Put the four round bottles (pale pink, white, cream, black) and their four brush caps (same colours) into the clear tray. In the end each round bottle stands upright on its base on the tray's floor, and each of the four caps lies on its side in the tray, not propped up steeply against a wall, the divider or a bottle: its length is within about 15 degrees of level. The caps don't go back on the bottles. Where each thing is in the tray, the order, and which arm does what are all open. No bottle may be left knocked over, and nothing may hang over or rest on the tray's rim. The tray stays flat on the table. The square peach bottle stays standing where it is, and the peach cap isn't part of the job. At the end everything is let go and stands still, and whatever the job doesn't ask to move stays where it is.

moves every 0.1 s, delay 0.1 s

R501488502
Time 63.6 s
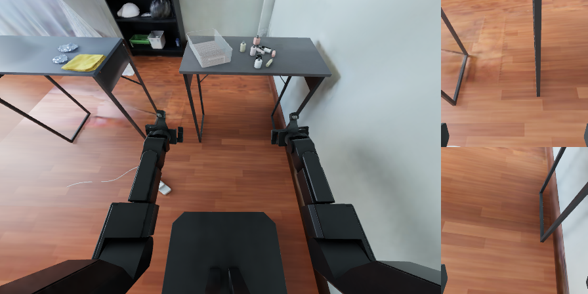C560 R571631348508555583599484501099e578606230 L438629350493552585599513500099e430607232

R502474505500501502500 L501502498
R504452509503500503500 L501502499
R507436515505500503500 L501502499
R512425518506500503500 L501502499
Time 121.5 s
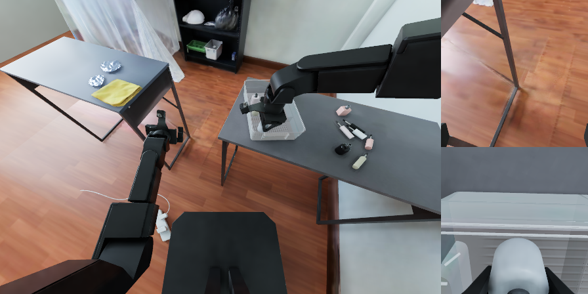C560 R543604329499600500499500600034e601516298 L443628348494552585599513500099e434606230

R500499499500499500513
R501486501500500500508
R502474504
R515464504501504500500
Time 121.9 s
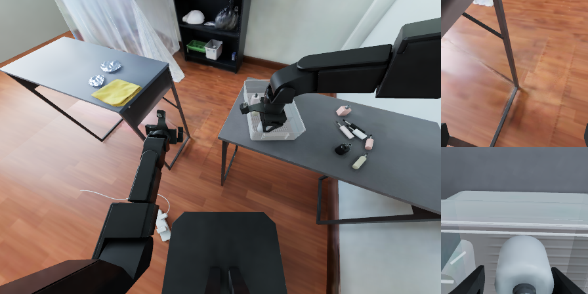C560 R543603327500600498499502600046e602515298 L443628348494552585599513500099e434606230

R529459505503510500500
R541469500503514501500
R541479495502515501500
R524487495501508501500
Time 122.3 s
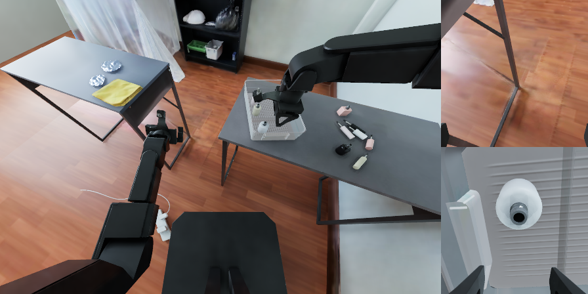C560 R553593327501600498513502599046e610509292 L443628348494552585599513500099e434606230

R522488495502509501500e523497480
R529488495502514500500
R538489491502518502500
R540491492502519501500
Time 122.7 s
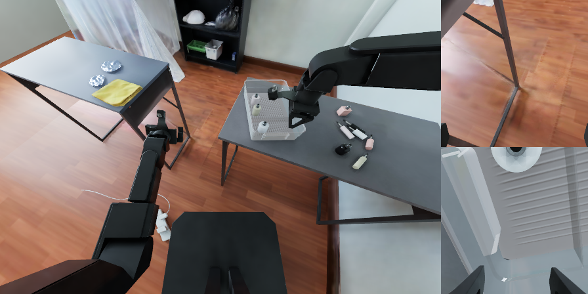C560 R563592324501600498530501595046e619508284 L442628348494552585599513500099e434606230

R537492490501518501512
R535492490502518501512
R537492490502518501507
R537493489501518501500
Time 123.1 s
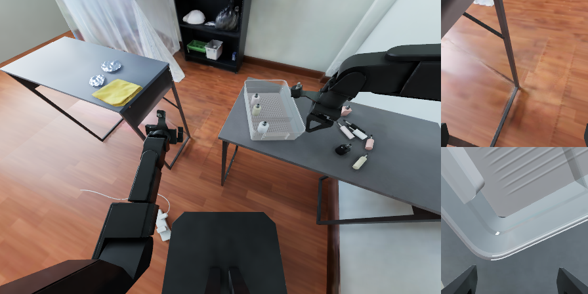C560 R576591320501600499551501586056e628508274 L443628348494552585599513500099e434606230

R538493491501518500500
R537493490502517500500
R535494491502516500500
R531495491501513501500
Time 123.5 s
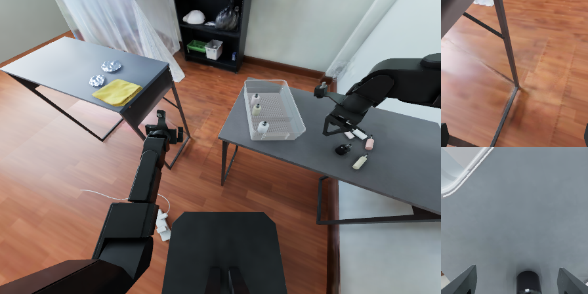C560 R592591315501600499573500569057e636508262 L443628348494552585599513500099e434606230

R524495494501510501500
R522495496502508500500
R520496496502507500500
R519496497502506500500
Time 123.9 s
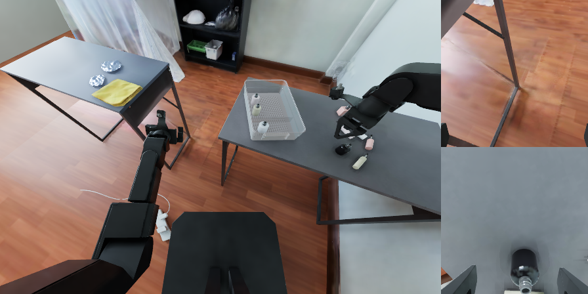C560 R599591312500600498580501560057e640508255 L443628348494552585599513500099e434606230

R516496498501505500500
R514496499501505500500
R511496501502504500500
R512496500502504500500
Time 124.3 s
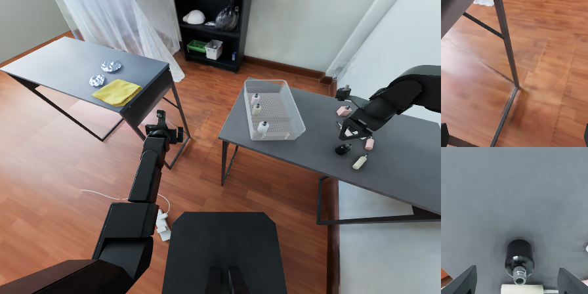C560 R602591310500600498582501557057e641508252 L443628348494552585599513500099e434606230

R513497499502504500500
R514499498501504500500
R514499498501504499500
R512499500501504499500
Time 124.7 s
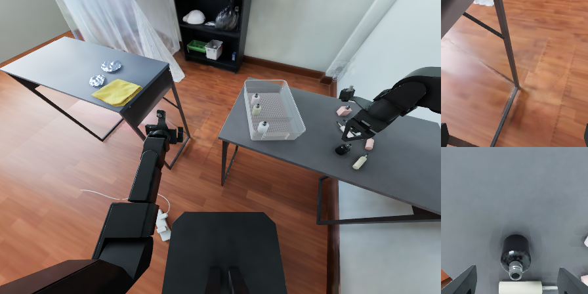C560 R604591310500600498584501555057e641508250 L443628348494552585599513500099e434606230

R509498500
R508498500
R508498500
R508498500
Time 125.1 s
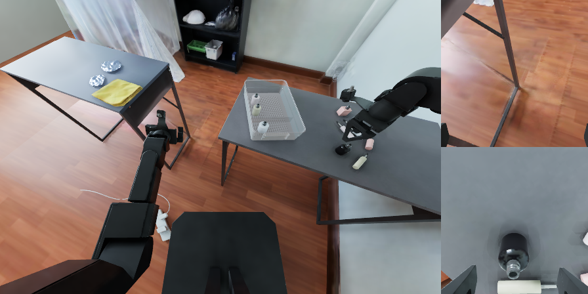C560 R605592309500600498584501554057e641508250 L443628348494552585599513500099e434606230

R506498500
R503497501
R501497502
R500498501
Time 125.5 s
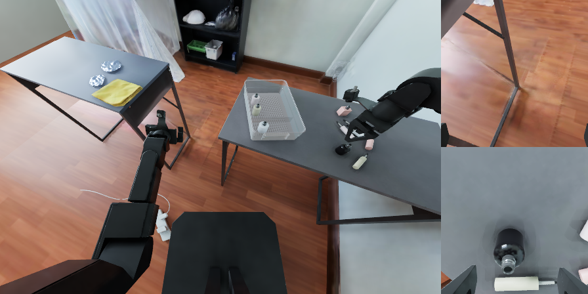C560 R607591309500600499585501552057e642508249 L443628348494552585599513500099e434606230

hold
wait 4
R501508498
R502517496501500501500
R502524490
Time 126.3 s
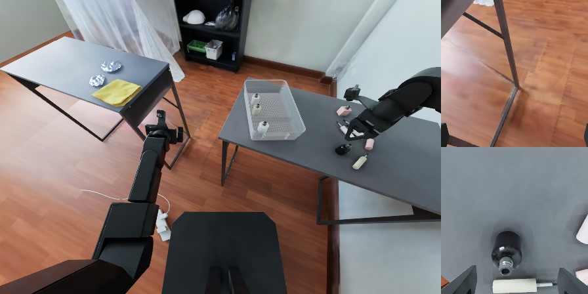C560 R607591310499600502585500552057e642508249 L443628348494552585599513500099e434606230

R503529485497501499500
R502527485497500499500
R499523487
R499520489
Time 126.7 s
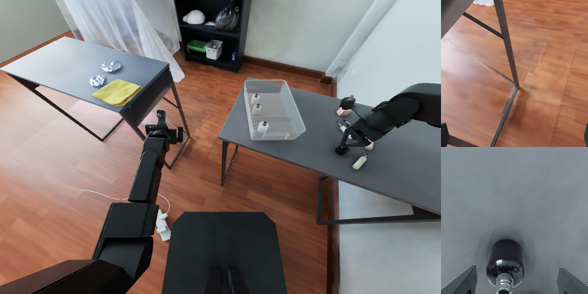C560 R608599308500600503586499551057e642510249 L443628348494552585599513500099e434606230

R499519489
R499516491
R498513492
R498510494498499500467
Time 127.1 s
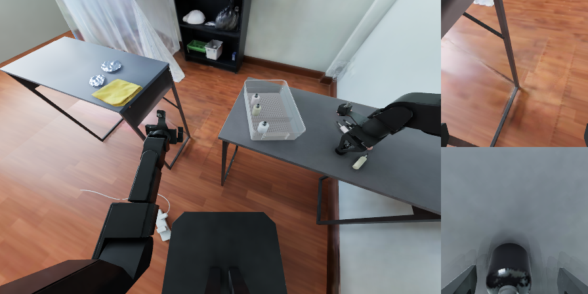C560 R608603306500600502586499551057e642511249 L443628348494552585599513500099e434606230

R497508494498499500467
R497507495498499500480
R497507495498499500494
R498507495498499500493
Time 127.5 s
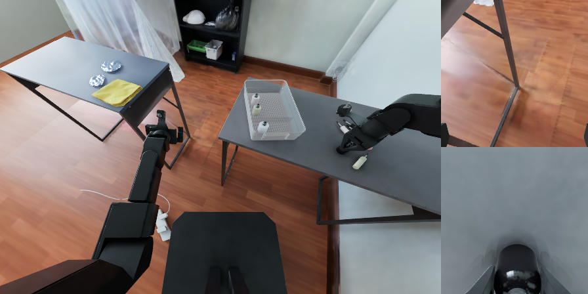C560 R608603306500600503586499551031e642511249 L443628348494552585599513500099e434606230

R498507495498499500493
R498495500
R498482505
R488468517500496501490
R478456530503492501490
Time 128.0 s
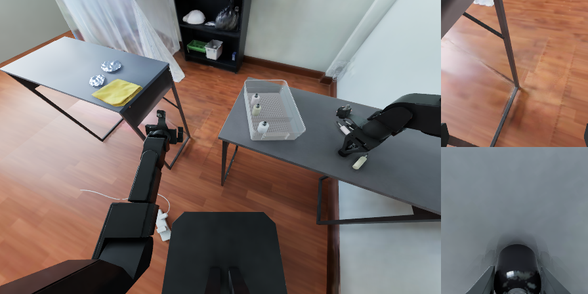C560 R608602304501600496585501552031e642511250 L443628348494552585599513500099e434606230

R480466528505494501504e497498508
R486484518505497501500e498502505
R495497504502499501490
R498501499
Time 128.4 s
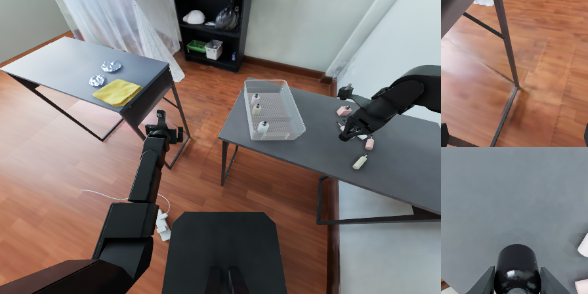C560 R604591312500600501583499556031e641509251 L443628348494552585599513500099e434606230

R498501500
R498501500500499501504
R498500500
R499500501500500500490
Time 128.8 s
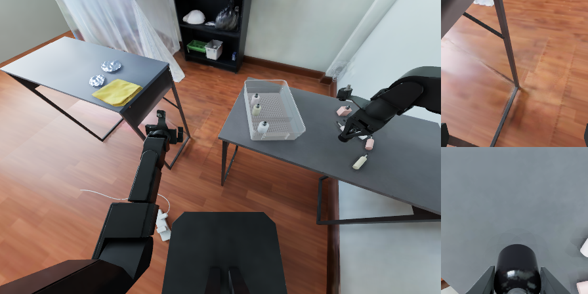C560 R603592311500600500582500557031e641509251 L443628348494552585599513500099e434606230

hold
R493492502500497500504
R486485505500495500500
R473483512501489501490
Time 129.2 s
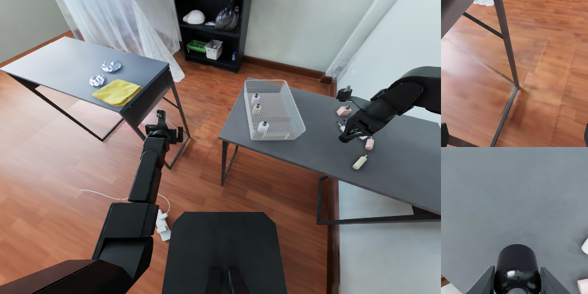C560 R603592310501600498582500558031e641509252 L443628348494552585599513500099e434606230

R462482519502483502490
R461484520503481501490
R465487519503481501504
R470489518503482500500
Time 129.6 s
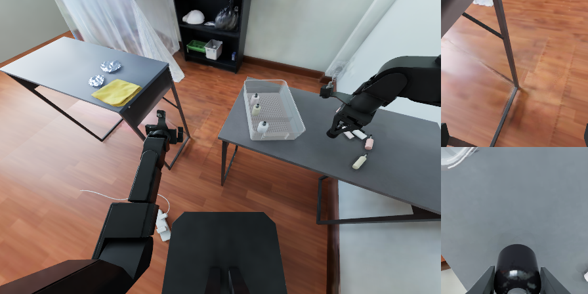C560 R591589314499600497566503575031e637509260 L443628348494552585599513500099e434606230

R471490520503482500490
R472490520503482500490
R474490521503483500504
R473490521503483500500e478489527
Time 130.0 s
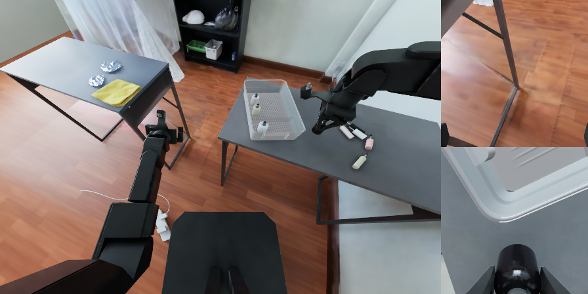C560 R580588316500600496546503589031e632509269 L443628348494552585599513500099e434606230

R472491522503483500490e476488528
R472494520503482498490
R472499518502483499504
R472506516501485499500
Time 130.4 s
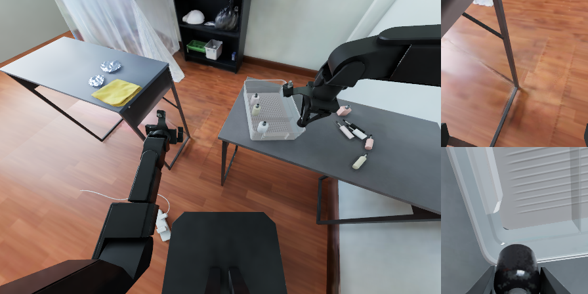C560 R567587323499600498517502599031e623507280 L443628348494552585599513500099e434606230

R474512517502488499490
R479520511500492499490
R487524506499495499490
R493520505500497500504
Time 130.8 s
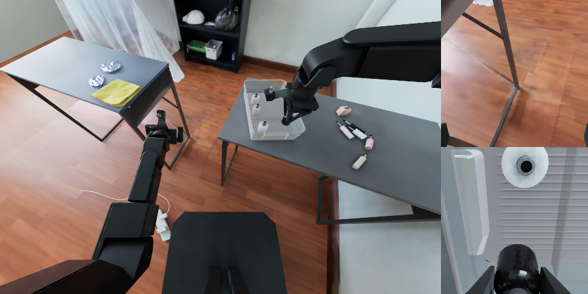C560 R558592327500600500500500600031e615509289 L443628348494552585599513500099e434606230

R497516505
R499514504500500499490
R498513503
R497511502500500500504
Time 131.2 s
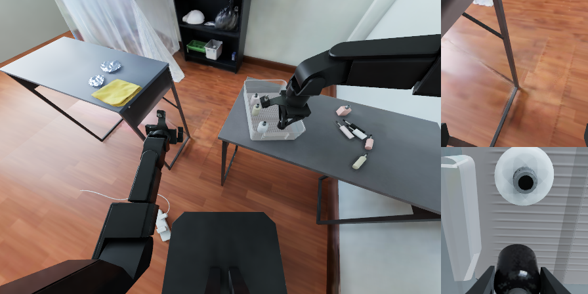C560 R557598328500600500499500600031e612513291 L443628348494552585599513500099e434606230

R498509501
R500508502500500499490
R500509502
R499509502
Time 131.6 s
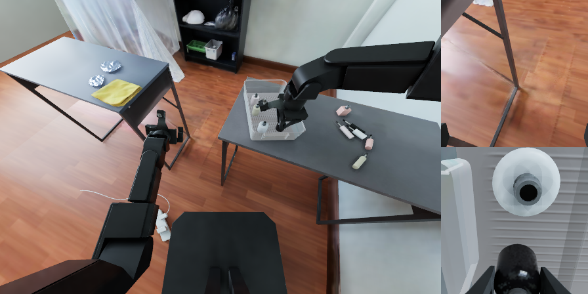C560 R557601328500600500499500600031e612514291 L443628348494552585599513500099e434606230

R499509501499500499504
R499506502
R499503502500500500490
R499502502
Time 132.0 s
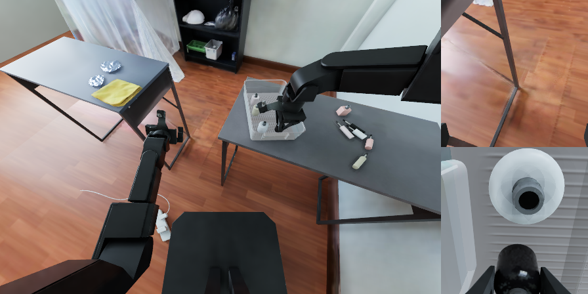C560 R557603328500600499499501600031e611516292 L443628348494552585599513500099e434606230

R500502502500500499504
R500502502
R499502501500500499490
R499502501
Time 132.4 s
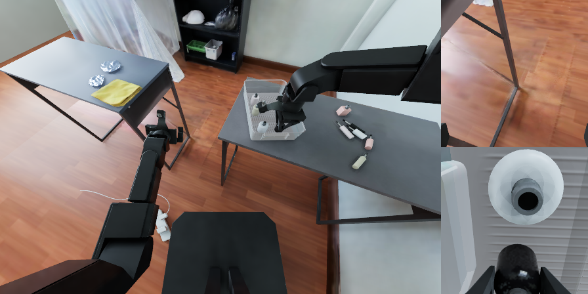C560 R556603328500600499499501600031e611516292 L443628348494552585599513500099e434606230

R500502501500500500504
R500502501
R500502501500500500490
R501502501
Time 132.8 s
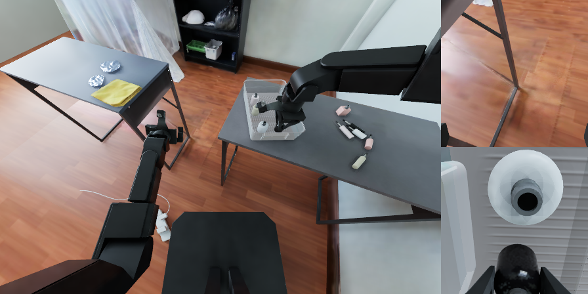C560 R556603328500600500498500600031e611516292 L443628348494552585599513500099e434606230

R501502501
R501502501500500499504
R501501501500500499514
R501500501500500499512
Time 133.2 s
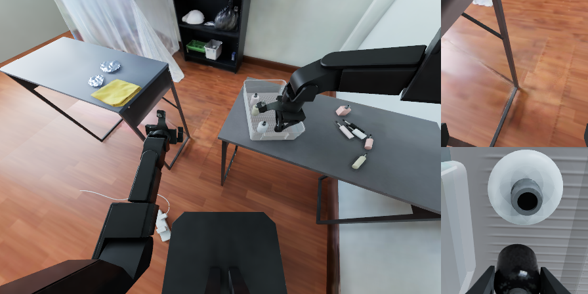C560 R556603328500600499498501600033e611515292 L443628348494552585599513500099e434606230

R500488502500500499508
R500476504
R510463508502504501500
R522455512503509501500
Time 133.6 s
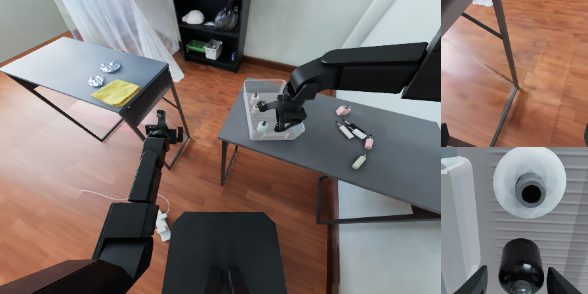C560 R557600328501600497500503600042e612514291 L443628348494552585599513500099e434606230

R534464509503514501500
R539476506503517500500
R536485501501518501500
R534487501501518501500
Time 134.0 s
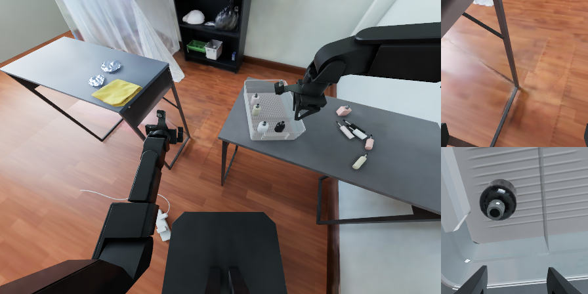C560 R568590331501600499520501598042e618508285 L443628348494552585599513500099e434606230

R534489500501518500500
R534491500501518500500
R532492500501518501500
R532492501502519501500
